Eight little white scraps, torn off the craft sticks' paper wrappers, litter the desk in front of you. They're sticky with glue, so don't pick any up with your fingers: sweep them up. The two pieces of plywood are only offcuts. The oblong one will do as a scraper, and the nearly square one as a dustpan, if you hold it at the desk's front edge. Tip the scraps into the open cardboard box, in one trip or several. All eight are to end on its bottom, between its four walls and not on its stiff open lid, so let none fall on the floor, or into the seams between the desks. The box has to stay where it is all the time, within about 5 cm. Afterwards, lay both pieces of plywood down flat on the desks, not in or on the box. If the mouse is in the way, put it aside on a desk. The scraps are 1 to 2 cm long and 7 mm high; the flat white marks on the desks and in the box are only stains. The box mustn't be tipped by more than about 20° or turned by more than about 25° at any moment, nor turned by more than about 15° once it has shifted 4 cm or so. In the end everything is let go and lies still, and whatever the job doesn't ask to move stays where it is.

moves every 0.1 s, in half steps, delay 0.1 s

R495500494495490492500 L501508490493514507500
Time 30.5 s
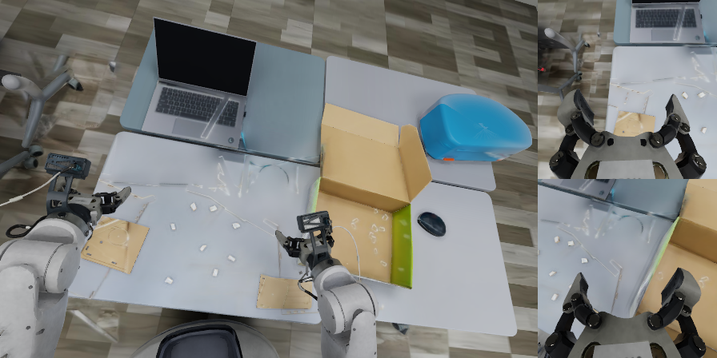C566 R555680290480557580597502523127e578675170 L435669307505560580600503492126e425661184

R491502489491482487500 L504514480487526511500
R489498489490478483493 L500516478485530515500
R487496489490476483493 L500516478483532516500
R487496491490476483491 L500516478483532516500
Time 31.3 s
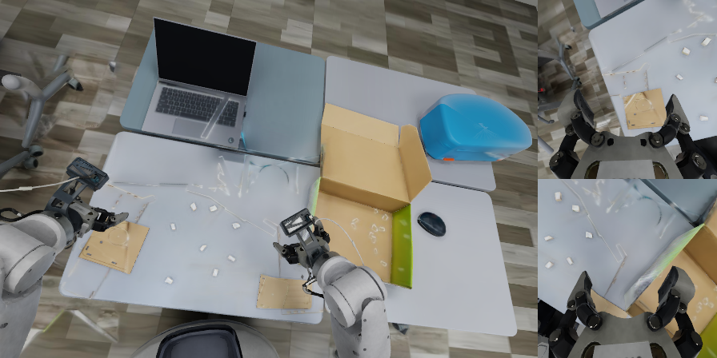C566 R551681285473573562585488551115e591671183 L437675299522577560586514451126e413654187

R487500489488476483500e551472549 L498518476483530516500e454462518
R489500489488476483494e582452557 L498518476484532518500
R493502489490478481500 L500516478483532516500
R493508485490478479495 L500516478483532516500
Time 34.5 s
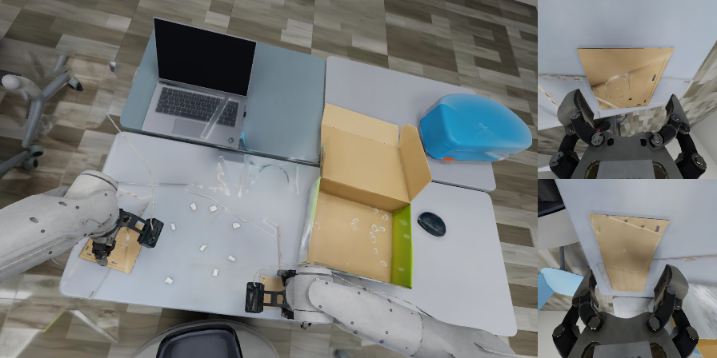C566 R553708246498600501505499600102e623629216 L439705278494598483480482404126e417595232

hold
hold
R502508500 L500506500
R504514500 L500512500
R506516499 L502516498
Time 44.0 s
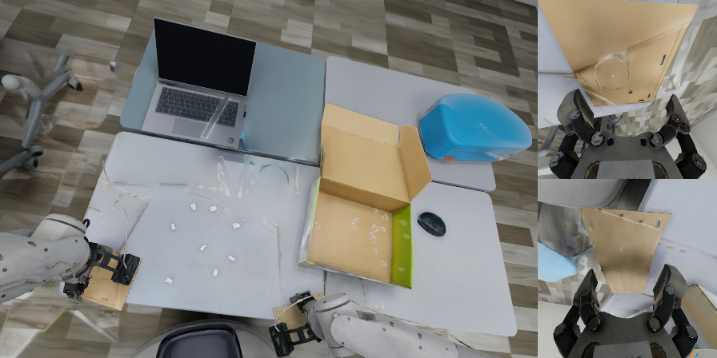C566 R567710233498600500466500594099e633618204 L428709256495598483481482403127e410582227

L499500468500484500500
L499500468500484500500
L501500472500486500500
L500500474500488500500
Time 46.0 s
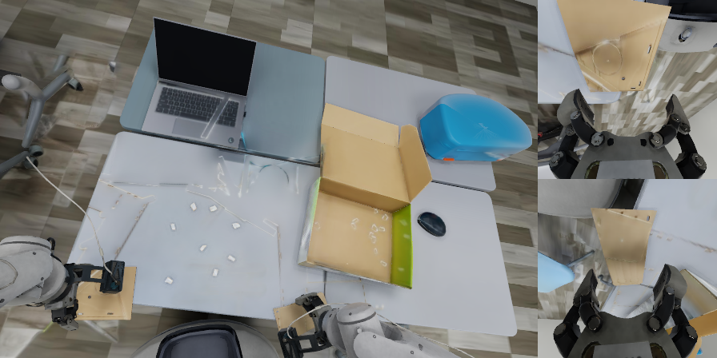C566 R568702232482598508470487595096e638612188 L428699243510597479518478404127e399575216

R508496483504510524480 L496488496496466482483e460510462
R510496483502510524486 L494490499498464482483e460512460
R510496483504508524479 L494490501498464482471
R513498485506508524486 L494490499497466484480
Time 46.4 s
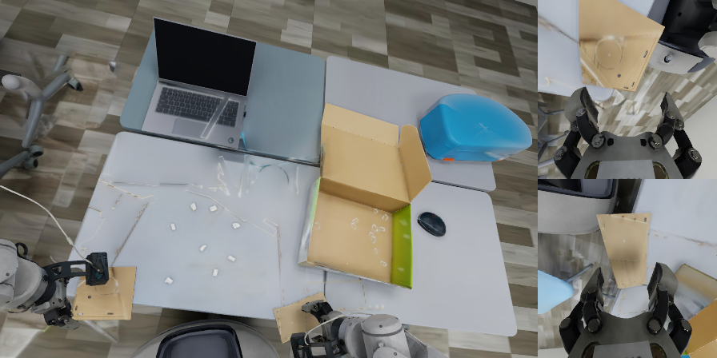C566 R569700230466593513478479595073e640607173 L427697241527594481537471412104e392576209

R512500483508510523480 L494490499497464484471
R512502483510510521486 L494490499496464482481
R512504481514508519479e490466455 L492490499496464482471
R510506481516506517486e490464463 L492490499497464484480
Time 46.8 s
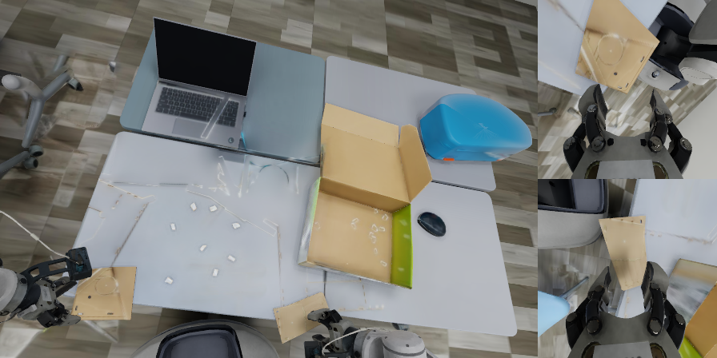C566 R570699228452584524488467593048e638601161 L426695240543589486554462425070e387577202

R512510477517504512492 L494490497497466484471
R510510479519504510500 L494488497497466484481e471520448
R508510477521504508500 L494488499496464482489e471522445
R506512479523502506500 L496488500496464482500
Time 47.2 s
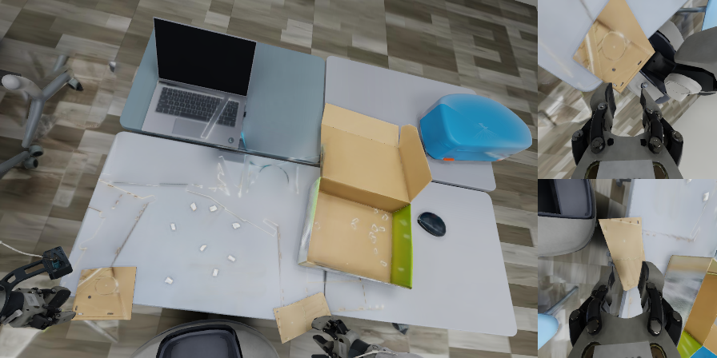C566 R571700226446575538493451587041e636596156 L425693239555583495566453442041e382580193

R506512477523502506500 L494490499497466484500
R506512477521502506500 L492490497497466484500
R508514477521502506500 L493490495496464482500
R508514477523502506500 L493490495496464482500
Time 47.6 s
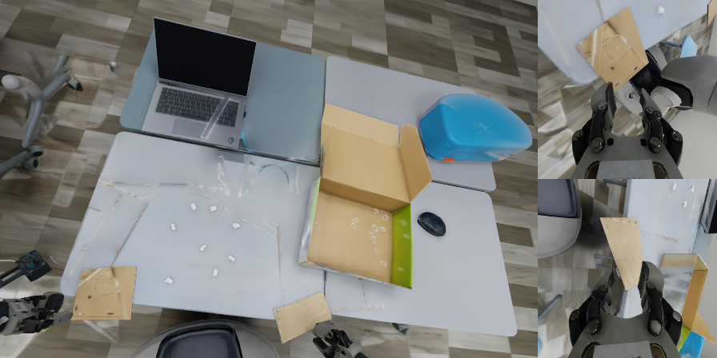C566 R572700224444566550496437578041e636595154 L424692238564577506571444458041e379583184

R506514477523502506500 L493490495495464484500
R504512478521502506500e511514527 L496490496495466484500
R504512480523500506500e511520535 L496492498498466480500e491558408
R504514478523500506500 L496494496500466480500e498570398
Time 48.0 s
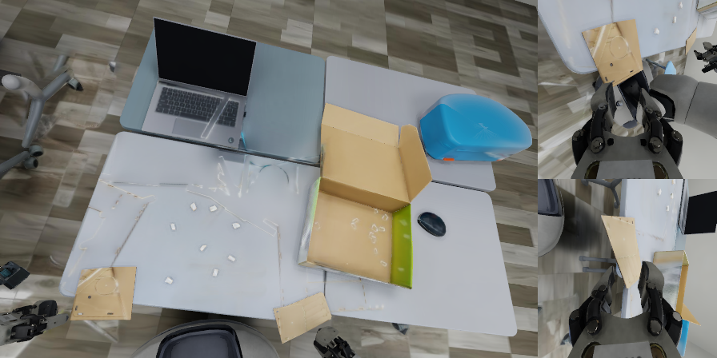C566 R572701221442552562501424564041e637598157 L422691236570569519572434478041e376589171

R506514477523502506500 L487498495500466478500
R504514480523500506500 L493502495501468472500
R504514480522500504500 L487512493503472472500
R504512482522500504500 L485522485503474472500e509552465
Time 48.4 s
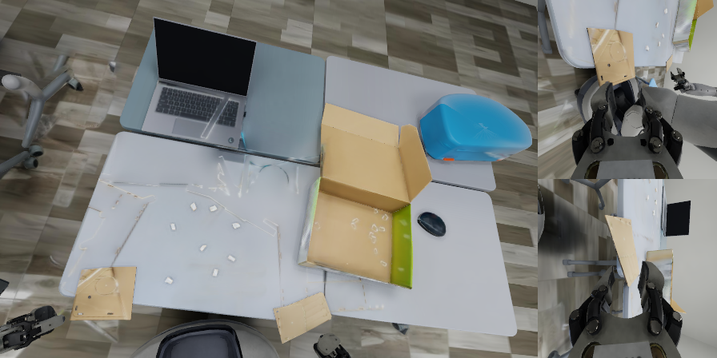C566 R573702219441537572505413549041e639605163 L421690234575555536561421493041e377598158

R504512480523500506500e491550465 L485526485505476471500e520580440
R504512482523500506500e472552392 L487522491507474469500
R501510490527502506500 L485522491507476471500
R498510496528502503500 L485522489507476471500
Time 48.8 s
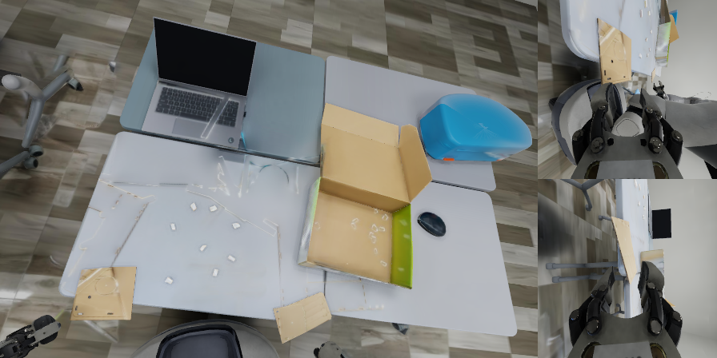C566 R574704214439520577509406532041e634616154 L419695230578535552541409499041e382613148

R492512499528498499500e436566398 L485522489507476469500e546584453
R486516499526496498500e427568410 L485524487505476469500e554586455
R481518508526494494500 L482524496507472471500
R477518510523492492500 L482526496508474473500
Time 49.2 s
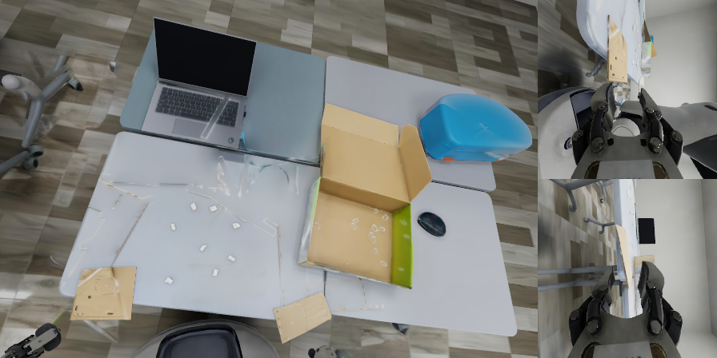C566 R570707214436507577507401514041e623627137 L416700227574515566520402500041e390627141

R485510507514496497500e448542465 L491520495502486484500
R492508505510498497500e455530470 L496522498501492490500e545550488
R496506504508498495500 L494518505503492490500e551558489
R494506503508498495500 L489518509503488490500
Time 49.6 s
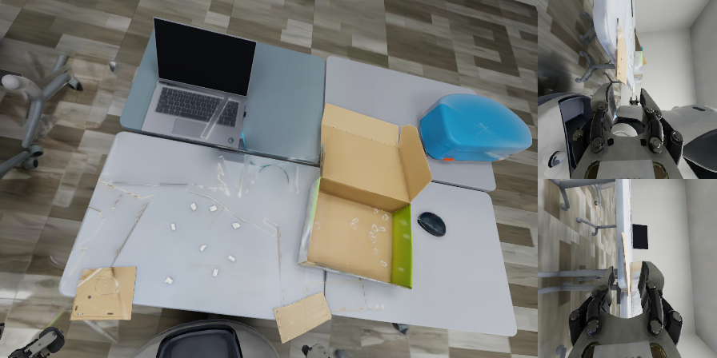C566 R567708215434502575504400507041e614635131 L417704225571507570510401500041e396636140

R492506501506498497500e466522483 L489514509503490494500
R492506499506498497500e460522480 L494514505503494494500e532532503
R498506502 L498514502501494494500e536534501
R496506502504498498500 L491512507501492494500
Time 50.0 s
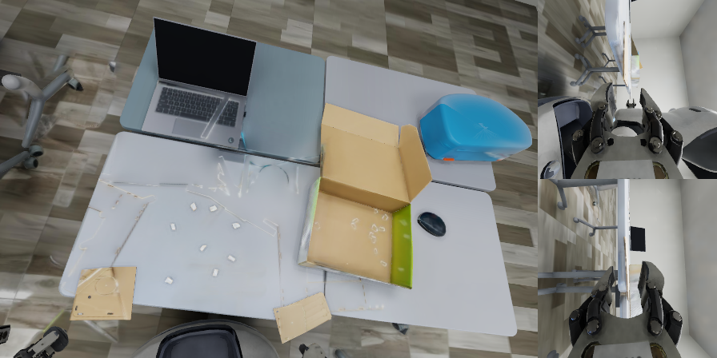C566 R565709215433500574502400503041e609639128 L416708226567502574504400498041e403643140

R494504499506496497500e469520491 L490510505501494494500
R494504499e471516489 L494508505
R502504502 L498504504e510508501
hold
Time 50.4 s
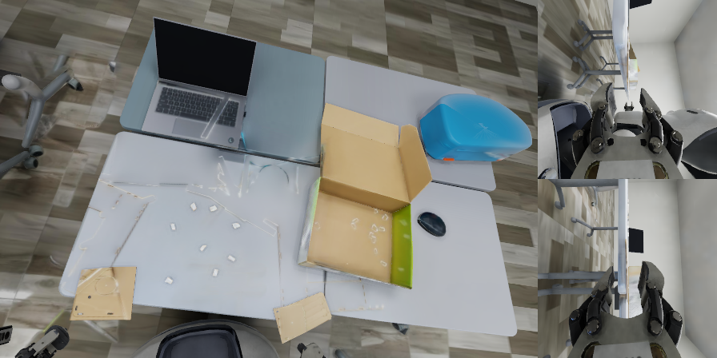C566 R564709215432499573501400500041e605641127 L416709226565499576501400498041e406647141

L494498503
L496500502
L496500502
L496500502
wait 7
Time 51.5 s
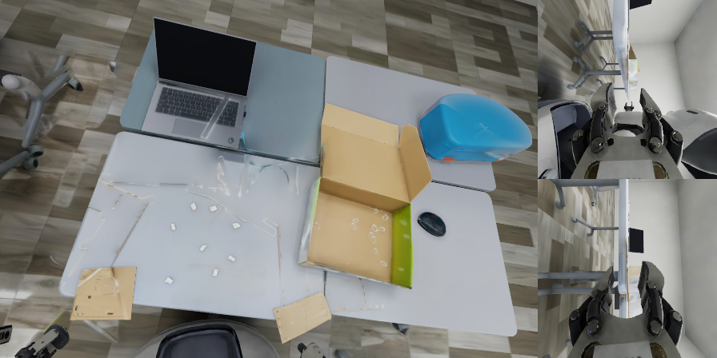C566 R564710215432499573501400500041e604642127 L415709226565499576501400498041e407648141

R485500515500500500488 L518500520500500500489
R469500533500500500488 L536500541500500500489
R466494539502500502487 L540496542502500500487
R471492533502500502493e463526495 L531496535502500500493e526520502
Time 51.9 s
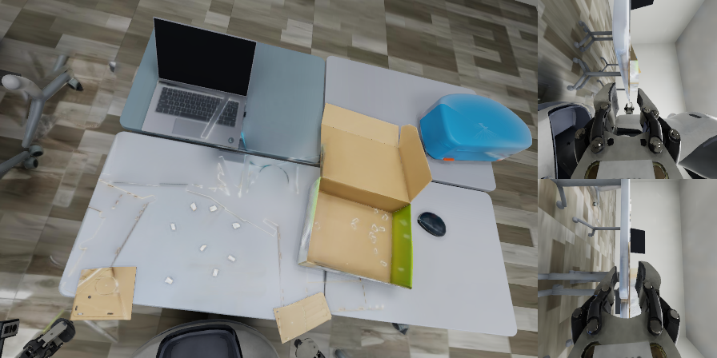C566 R561710219432500573500400501029e602643127 L419710231565500576502400498030e408649142

R474494527500500502490e459524494 L527498530502500500490e530522501
R477494530502500502493 L521492534502498500493
R486494519502500500478 L512494521502498500478
R493494509502500500481 L505494508502500500481
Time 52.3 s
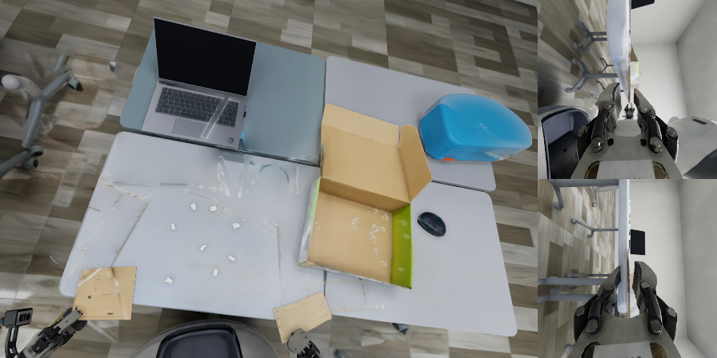C566 R557710224432500573501400501014e597647127 L424710237565500576502400498015e412652142

R498494502500500502491 L502496500500500500491
R500496500e479504494 L500496500e516508497
R498468500e480488480 L500468500e516498476
R500440502 L498440502
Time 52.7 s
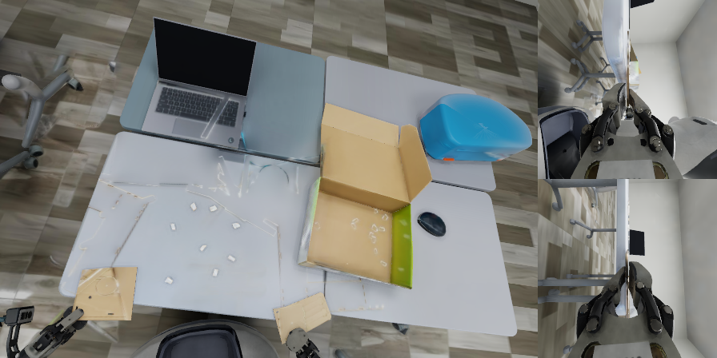C566 R556708224432500573502400501003e595647125 L425708237565500576502400499003e413652141

R500452500 L498454500
R498482498 L502484496
hold
hold
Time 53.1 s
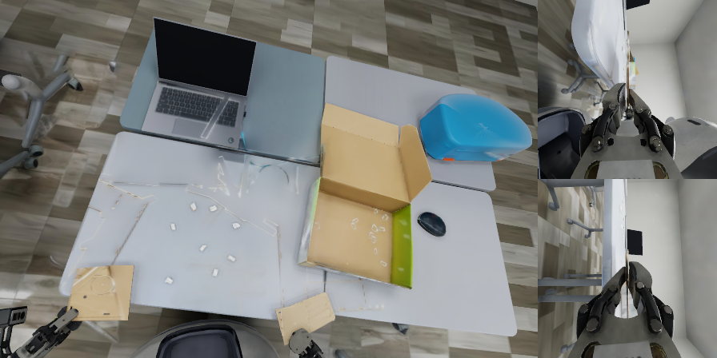C566 R556702224432499573501400501003e595643123 L424702237565500576502400498003e413650137

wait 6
R499478514484500500497
R499458528468502501497
R497442534466502503497
R495446533464500503497
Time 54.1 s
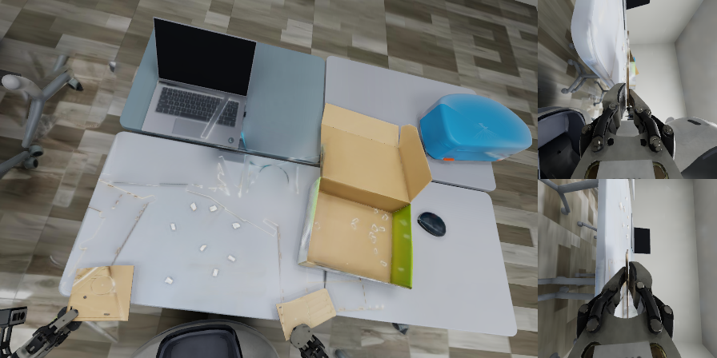C566 R556698228433510573503401517003e597639121 L424702237565500576502400498003e414650137

R493452529464496503497e551462509 Le512508501
R490454527464494505497e556470519 Le514510501
R488462525465490507497
R488464525467490507497
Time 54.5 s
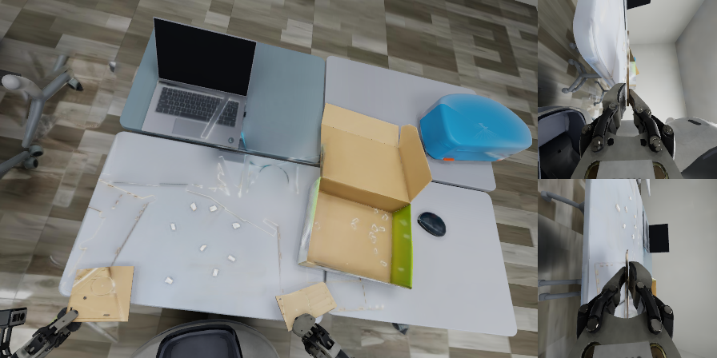C566 R554690233431527567507410544003e606632123 L424702237564500576502400498003e415651137

R491468529467490507497
R491466529467490507497
R491466531469490507497
R491466529469490507497e548516564
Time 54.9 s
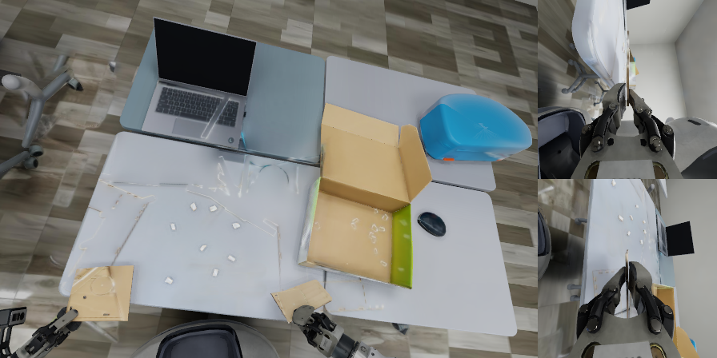C566 R552684238424540550509429570003e615634132 L424702237564500576502400498003e415651137

R491468531467490507497e553512575
R491470529467490507497
R495472531469490507497
R495472533469492507497e557482597
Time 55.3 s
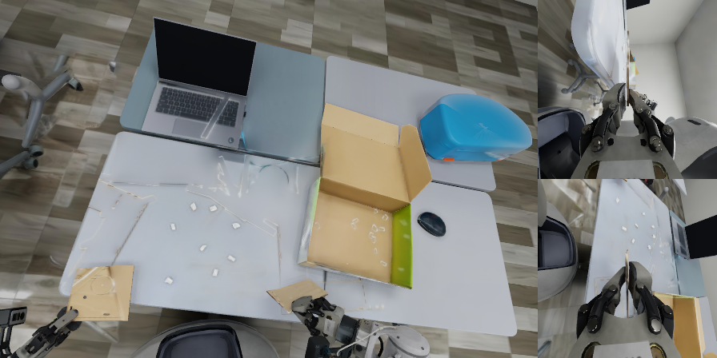C566 R549678242418546533507451587003e625636147 L424702237564500576502400498003e415651137

R493472533467492507497e569450610
R494478527464490505497
R494478527464490505497
R495478529465490507497e544398622 Le508506501
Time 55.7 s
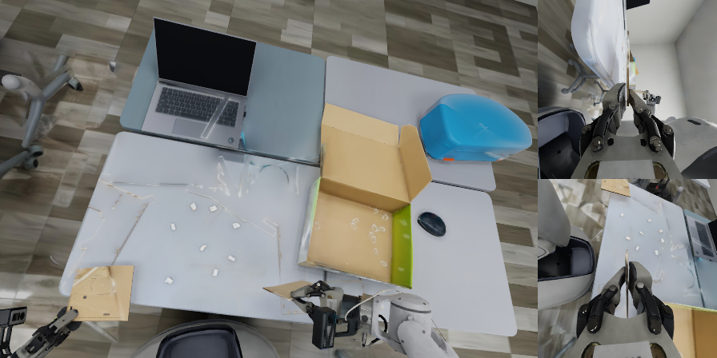C566 R547672247413546516505476597003e635626168 L424702237564500576502400498003e416651136

R497478528464490505497e532376630 L512500481500504500498e511502493
R499484528462492504497 L521500464502508500498
R493488533462498502497 L528502451500510500498
R490490539462502500497 L530502451500508498498
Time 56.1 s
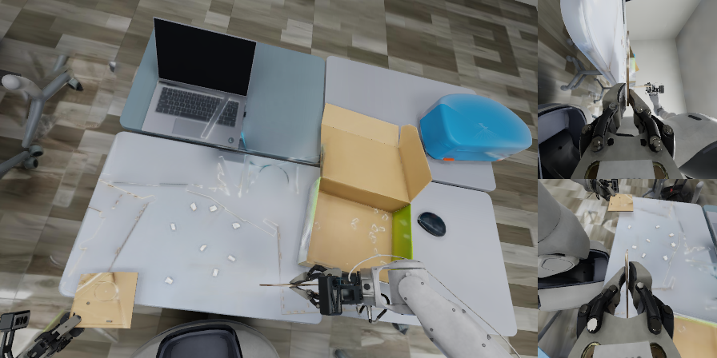C566 R545667251410543501501499600003e638608189 L427702233568499574502400497003e417651135

R484498546467510493497 L532500451500510498498
R481508554471520489497 L532502451498510500498
R479518552480526482497 L530500453500510500498
R478524548488528477497 L531500449500510500498
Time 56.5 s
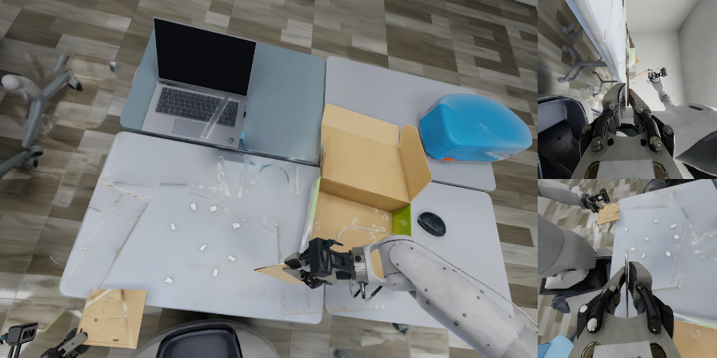C566 R541666261411547500512522597003e633593206 L433702224572499569501400497003e418648130

R478520542494530476497 L530500451500510500498
R478520540496530476497 L532502451498510500498
R476520540496528476497 L529510463498506500498
R474520541498528476497 L527518471500506500498e494494497
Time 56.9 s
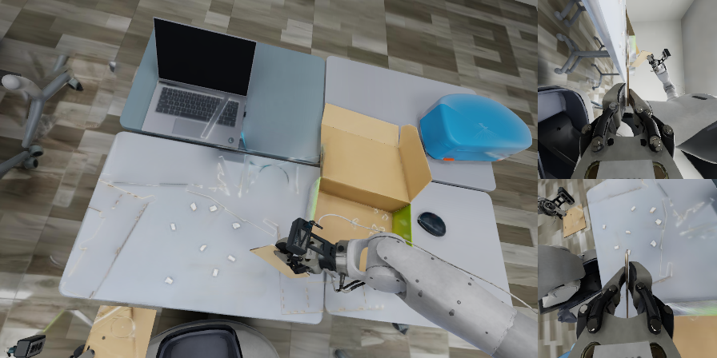C566 R536672272425563518541523588003e626585215 L440702215577500564502400497003e418646127

R474520541498528476497 L523522484e492500505
R474520539496530476497 L515526493
R474520541496530476497 L512524501
R472520539496528478497 L512524501
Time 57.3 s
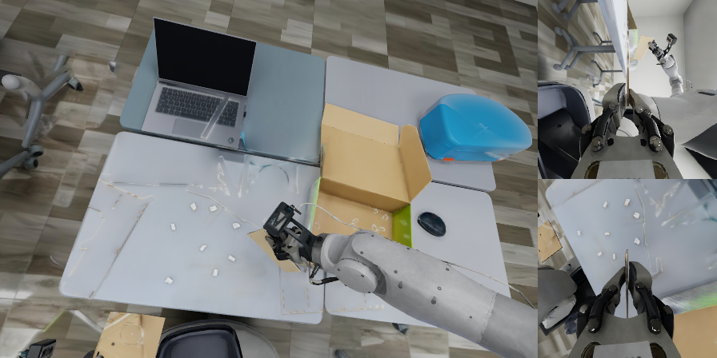C566 R532677280443576532564516575003e617580223 L443707213578499562502400497003e419647128

R472520541498528478497e444498549 L514524501
R474520545498530476497 L516524498
R470520543496530476497 L516518500
R470520545498528478497 L518512502
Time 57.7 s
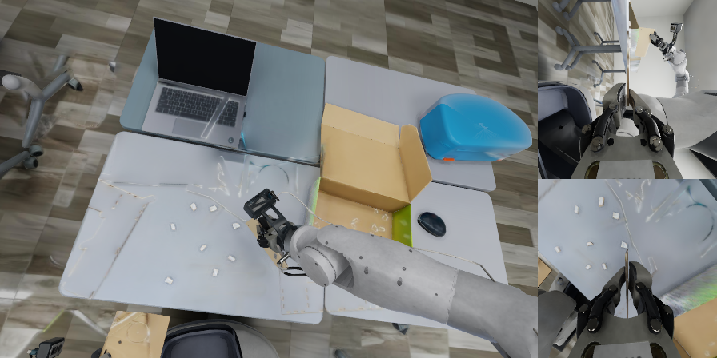C566 R528681287462584539579508561003e606579232 L446711213578499562502400497003e420649129

R475530534498524482497 L515506505
R482536524499520486497 L512502503
R487534515499514488497 L510500501
R491520511499508494497e479524516 L508498501
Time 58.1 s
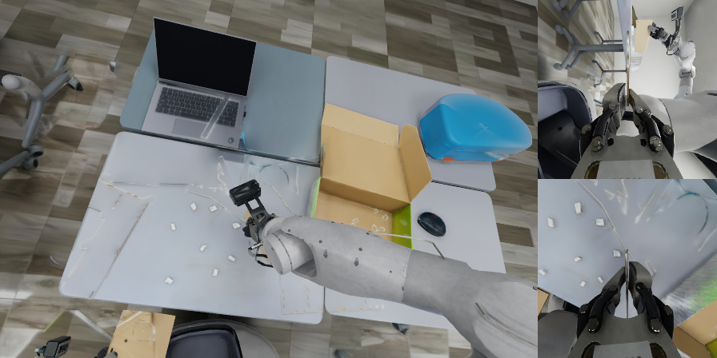C566 R525687293480588542588498547003e594582240 L448712213578499562502400497003e422650130

R493516507500506496497e489522511 L506500499
R495516507500506496497 L506500499
R494516505500506496497 L506500499
R496512504 L504500498
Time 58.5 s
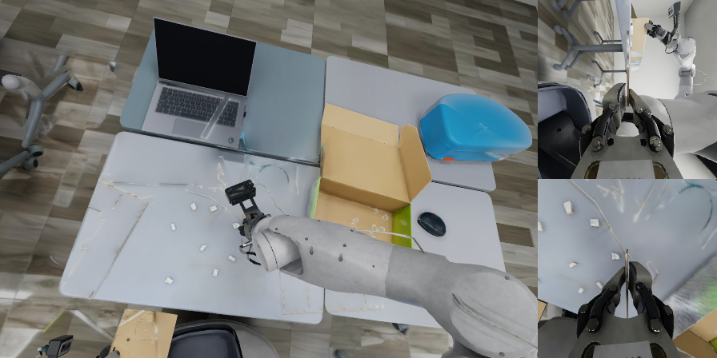C566 R524691294485590542590495543003e590585242 L450711214578499562502400497003e423650130

R496510504502504498497 L504502498
R497510506 L506502497
R494510505500504498497 L506500499
R496508504
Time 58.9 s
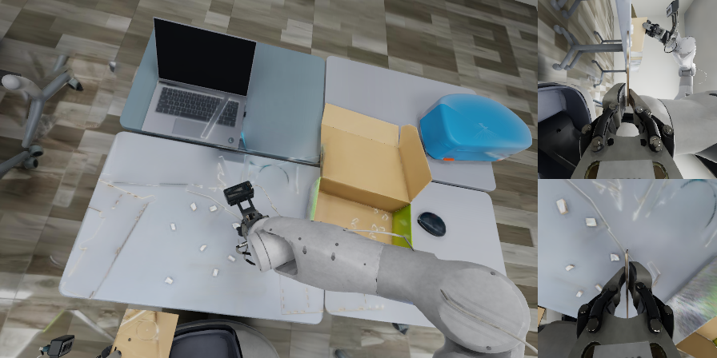C566 R523694294488590543591493540003e588587244 L450712214578499562502400497003e423650129

R498506502
R502506500
R502506498
R502506498
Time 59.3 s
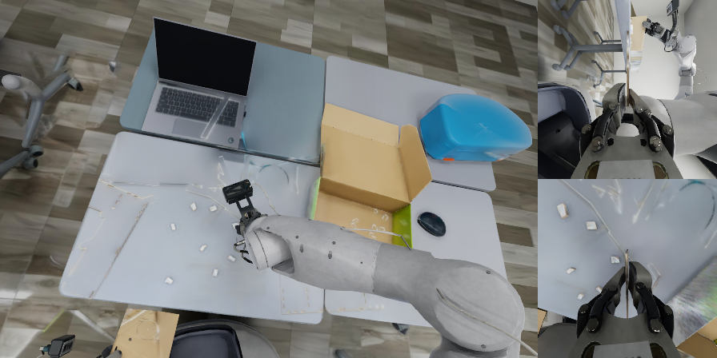C566 R523694295488590543591493540003e587588244 L451711214578499562502400497003e423650129

R502506498
R502506498
R502506498
R502506498
R502506498
R502506498
R502506498
R502506498
R502506498
R489500493 L501502506500498500498
R477494486498502502497 L503502514
R452494476497500506497 L501500514
R435496472497498508497 L499498512
R427496471497498508497 L499498508
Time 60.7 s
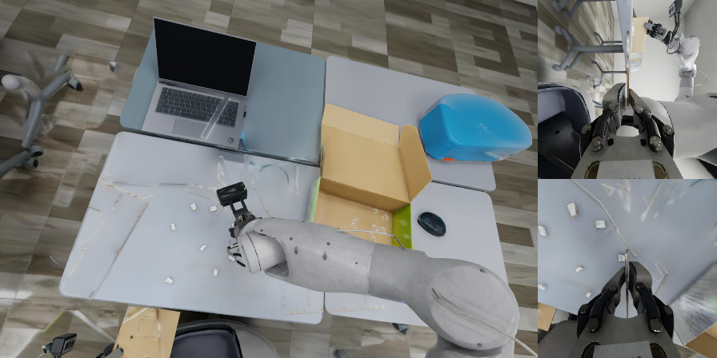C566 R517693291487590541592495539003e585588245 L451712215578499563501400497003e424651130

R429498471497500508497 L501498506
R429498475497500510497
R429498475497500510497
R429496475499504508497
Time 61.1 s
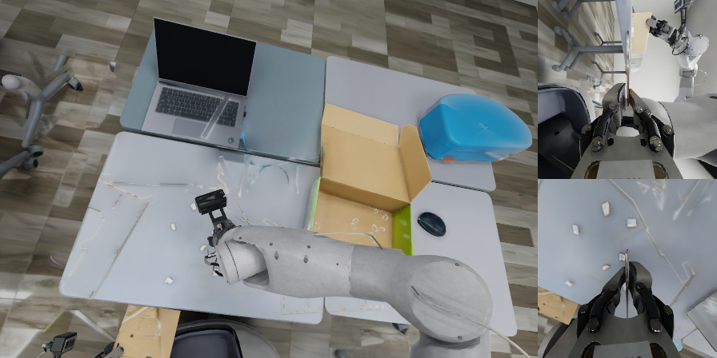C566 R504694285481590539592502540003e579592246 L451712216578499563501400497003e424651130

R429496473499506508497
R431498474499518508497
R436498480499530508497
R428498481497530508497e444538503
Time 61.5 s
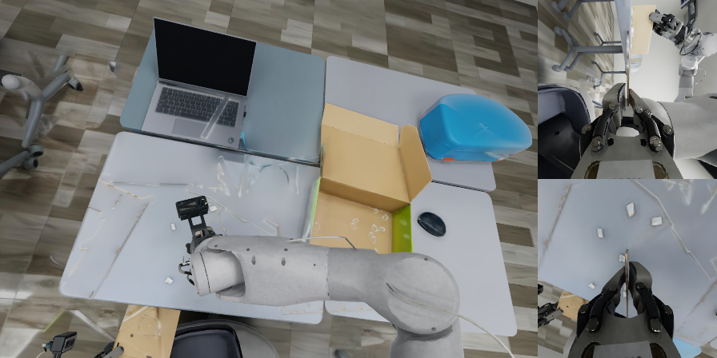C566 R490693280482590540596507527003e571599248 L451712216578499563501400497003e424651130

R424498483497526508497e430516501
R435496492501512506497
R447498497
R458498498500502504497
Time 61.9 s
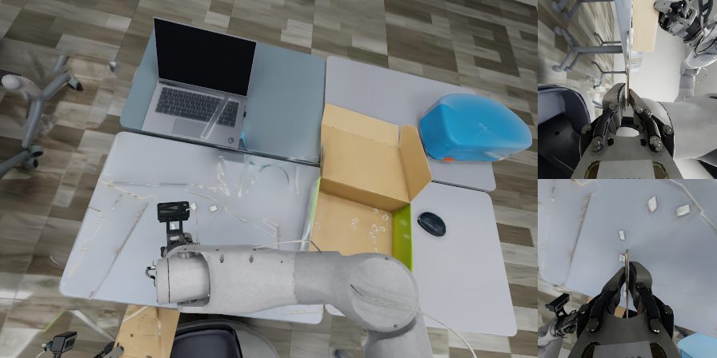C566 R477694277483590541598512517003e561602248 L451712216578499563501400497003e424651130

R459496496e459482494
R487472507502498502497e479448494
R514442525506494497497
R529452554507486491497
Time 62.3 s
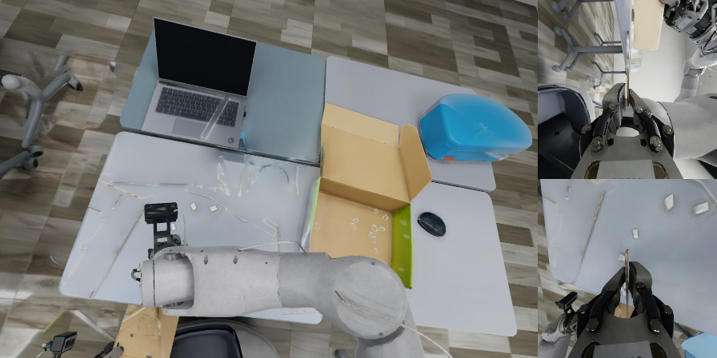C566 R473691276481590540598513517003e556598247 L451712216578499563501400497003e424651130

R526476568511476487497
R524492560511482487497e474448484
R524494562509482487497e472456485
R525494570511476485497
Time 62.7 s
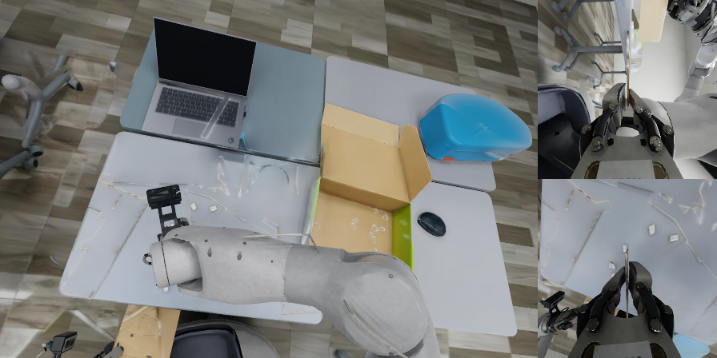C566 R478687286481590540594504534003e554587245 L451712216578499563501400497003e424651130

R524492564511484489497
R522492560509482489497
R522494566509476487497
R522492560509484489497
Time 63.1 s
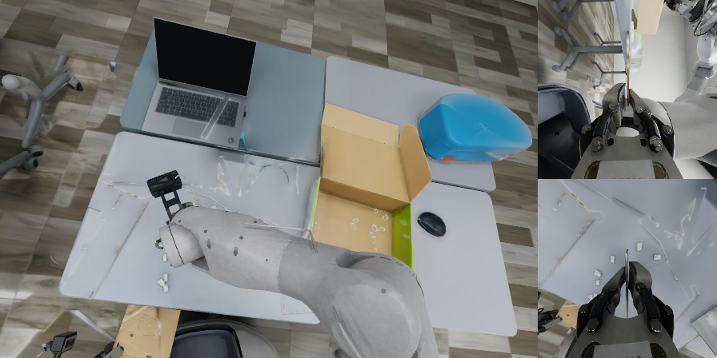C566 R482687296482589542588495547003e551585244 L451712216578499563501400497003e424651130

R522492558509482489497
R520494566509474485497e500518504
R522494558509482489497e505520508
R517500549505486493497
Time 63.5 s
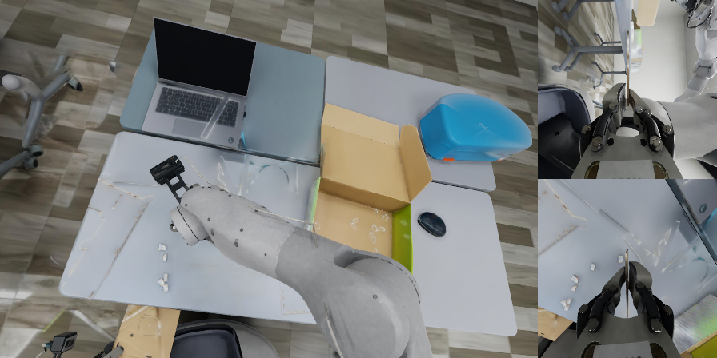C566 R487686309484588545579484560003e550586244 L451712216578499563501400497003e424651130

R514502547505482491497
R519500552507486489497
R512500537505490491497
R504510520504494496497e505522506
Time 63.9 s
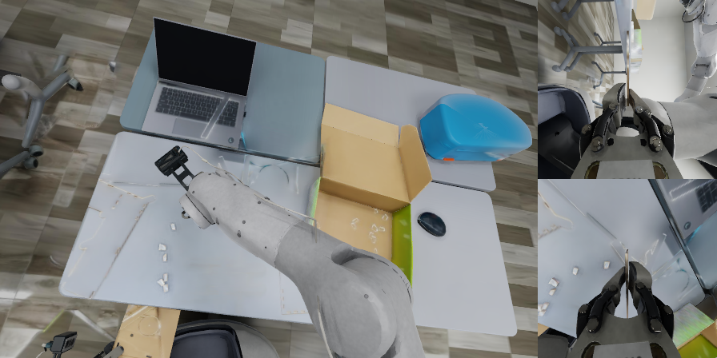C566 R490687316484588545571478567003e549589244 L451712216578499563501400497003e424651130

R501516512e509526507
R498520504
R499514506502498502497
R499510506
